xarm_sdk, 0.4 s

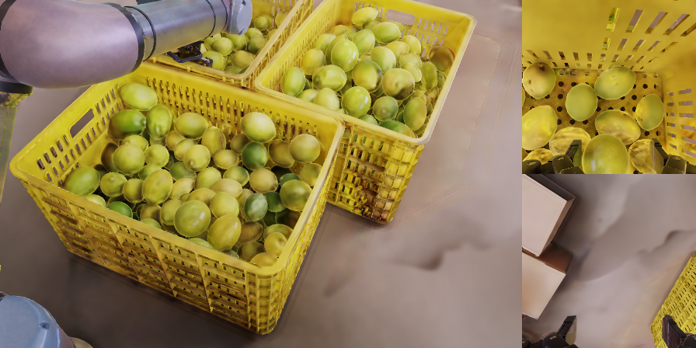R 378 -451 421, 47 1 -88, -1 100 0, 87. L 716 436 91, -13 15 -98, 15 98 13, 72. Camera -121 9 828, 63 16 -76, 26 -97 1
right.set_servo_cartesian([377.6, -450.7, 420.9, 179.8, 28.0, -179.5])
right.set_gripper_position(849)
left.set_servo_cartesian([715.6, 435.8, 91.0, 172.4, -8.8, 172.8])
left.set_gripper_position(703)

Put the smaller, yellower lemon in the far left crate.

right.set_gripper_position(850)
left.set_servo_cartesian([719.1, 431.2, 126.4, 172.4, -8.8, 172.6])
left.set_gripper_position(706)
